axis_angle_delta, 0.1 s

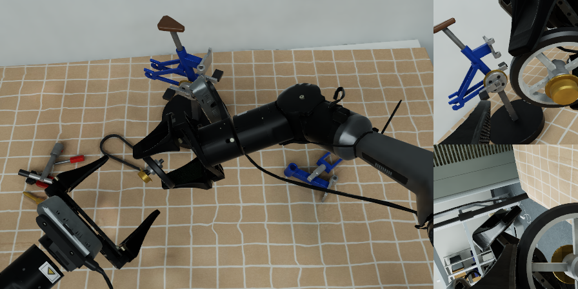R 295 79 216, -8 94 -33, -18 -34 -92, 79. L 263 124 212, 67 -74 -9, -70 -59 -41, 100. Camera 12 26 776, 48 -6 -88, -13 -99 0

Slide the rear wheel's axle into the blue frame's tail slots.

right position: 0.3 -0.3 -0.3; rotation: 0.28 0.72 -0.63 1.2; gripper: 3.9
left position: -0.4 -0.5 0.4; rotation: -0.55 -0.25 -0.80 2.0
